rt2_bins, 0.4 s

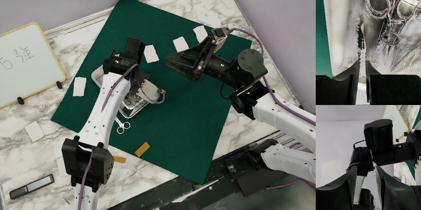R 366 -140 248, 80 60 -2, -2 -1 -100, 34. L 455 -7 33, 17 -9 -98, -56 81 -17, 13. Camera 155 -2 774, 21 -9 -97, -40 -91 0

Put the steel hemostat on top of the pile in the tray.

0 128 128 128 128 128 128 155 128 128 128 128 128 128 255
